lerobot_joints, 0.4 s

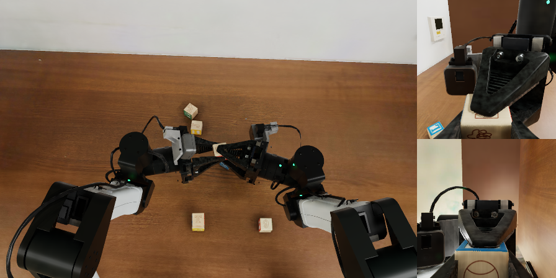R joints 16 104 37 70 -58 93, 341 6 201, 26 97 1, -2 2 -100, 30. L joints -13 106 38 67 66 -1, 341 14 200, 20 -98 1, -98 -20 1, 30. Camera 37 26 906, 43 1 -90, 5 -100 1
{"right_j1.pos": 16.1, "right_j2.pos": 104.1, "right_j3.pos": 37.0, "right_j4.pos": 70.4, "right_j5.pos": -58.4, "right_j6.pos": 93.0, "right_grip.pos": 30, "left_j1.pos": -13.3, "left_j2.pos": 105.9, "left_j3.pos": 38.3, "left_j4.pos": 67.5, "left_j5.pos": 65.8, "left_j6.pos": -0.6, "left_grip.pos": 30}

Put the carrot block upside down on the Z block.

{"right_j1.pos": 16.1, "right_j2.pos": 104.1, "right_j3.pos": 37.0, "right_j4.pos": 70.4, "right_j5.pos": -58.4, "right_j6.pos": 93.0, "right_grip.pos": 18, "left_j1.pos": -13.3, "left_j2.pos": 106.4, "left_j3.pos": 38.1, "left_j4.pos": 69.1, "left_j5.pos": 65.8, "left_j6.pos": -1.5, "left_grip.pos": 68}
